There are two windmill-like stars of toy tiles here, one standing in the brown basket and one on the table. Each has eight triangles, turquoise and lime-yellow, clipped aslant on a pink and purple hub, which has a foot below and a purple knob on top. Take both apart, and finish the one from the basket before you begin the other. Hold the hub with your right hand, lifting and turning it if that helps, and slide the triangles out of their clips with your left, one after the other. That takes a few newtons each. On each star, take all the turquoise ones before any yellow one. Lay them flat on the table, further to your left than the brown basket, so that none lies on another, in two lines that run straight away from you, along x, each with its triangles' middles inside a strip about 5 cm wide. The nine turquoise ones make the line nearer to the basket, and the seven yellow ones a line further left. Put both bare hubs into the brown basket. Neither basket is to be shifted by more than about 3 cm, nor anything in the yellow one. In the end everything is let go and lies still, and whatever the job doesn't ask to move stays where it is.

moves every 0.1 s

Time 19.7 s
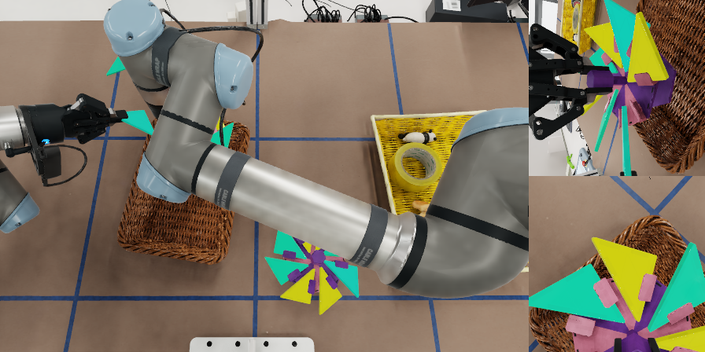C569 R458665337501600500567499426027 L424658345577549542457587477004

L422488530497486502495
L422503552496480504495
L429519568495476505495
L434531578494473505495
L448547584494472505495
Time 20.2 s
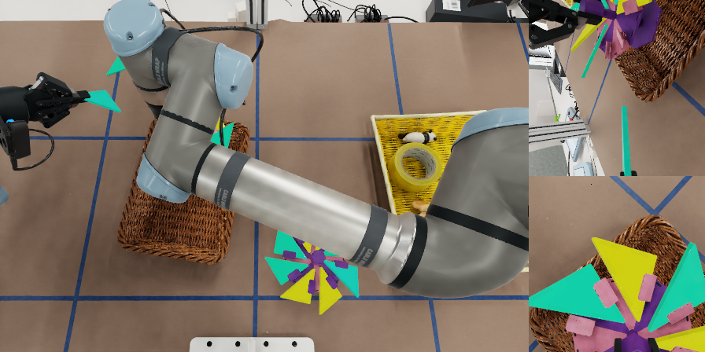C569 R458665337501600500567499426027 L403660360565554554459584465004

L459560586494472505495
L469570585494472505495
L477576582495473505495
L485572567496478505495
L491565553497483504495
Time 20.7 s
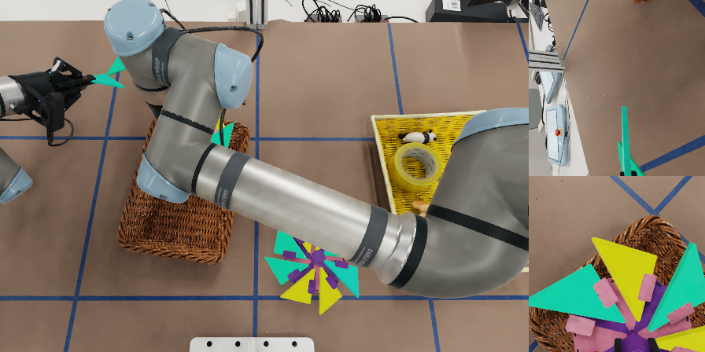C569 R458665337501600500567499426027 L393680385545560566467580450004

L496554535498489502495
L500544523499494501495
L502533513499497500495
L503525508
L502516504
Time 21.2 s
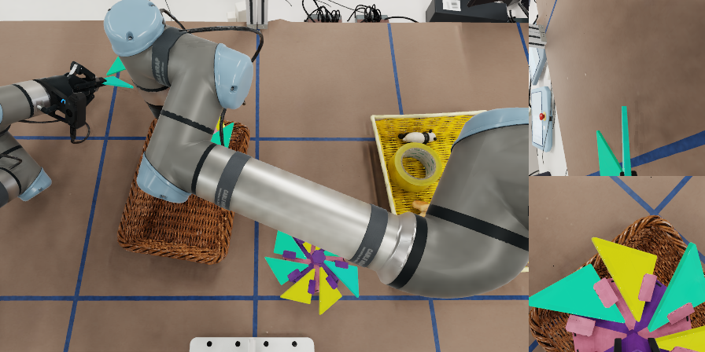C569 R458665337501600500567499426027 L393693392540562568469579447004

L502509502
L501505501
L501502501
hold
hold
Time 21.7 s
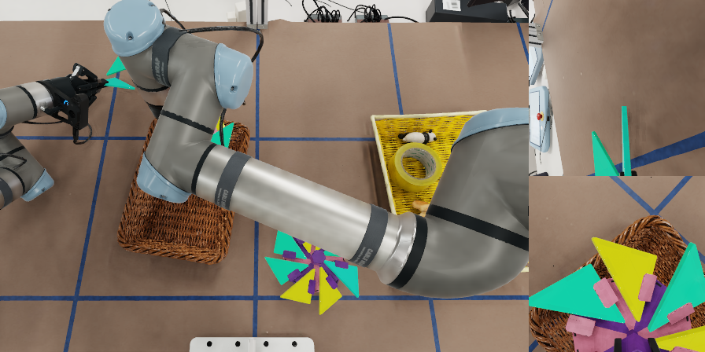C569 R458665337501600500567499426027 L393695392540562568469579447004

R500500500500494500490 L501500500500500500525
R500500500500488500490 L501499499500500500525
R500500500500472501490 L498496496500500500525
R500500500500459501490 L496493493500500500525
R500500500500446501490 L490487484500500500512
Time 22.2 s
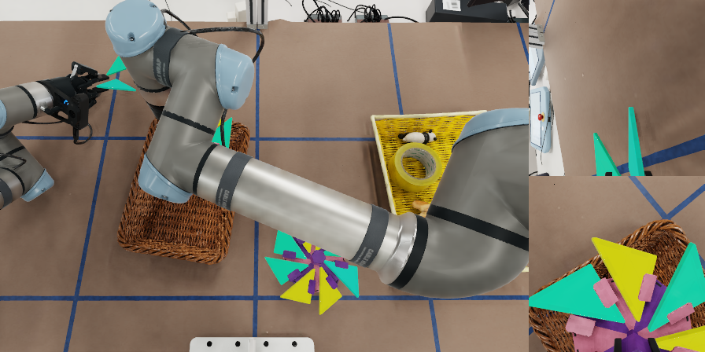C569 R458666337501600500580499440027 L393694392540562568469579447029

R499499500500437501490 L486480476
R499499500500444500490 L493472466501503500500
R499498501500453500490 L500466458501506499500
R500498501500468500490 L520457446503513498500
R500498501500481500490 L539452436504520497500
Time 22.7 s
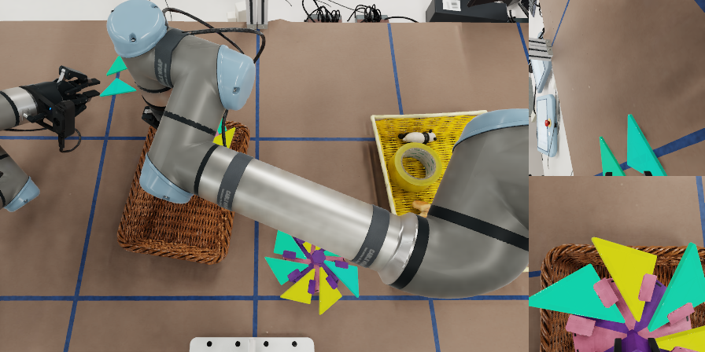C569 R458666337500600499599499489027 L393685381544560567468580449029

R500498501501490500490 L553449429505524496500
R500498501501495500490 L561448425505527495500
R500498502 L567446422506529494500
R499498501 L570444419506530494500
L570449425506529494500
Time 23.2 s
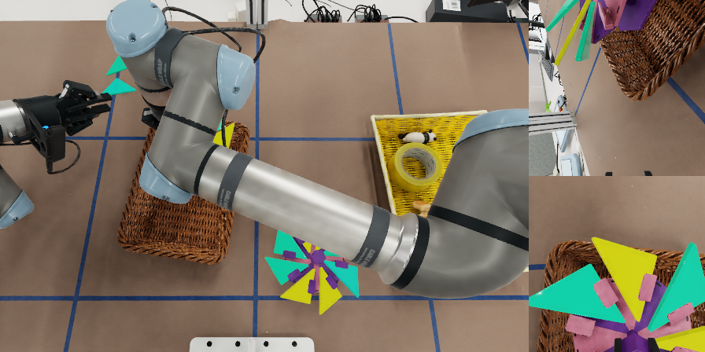C569 R458665337501600500600499495027 L412670360564554555460584464029

L569454431506527495500
L567472453505521496500
L566489473504516497500
L558504491502510498500
L552512504501506499500
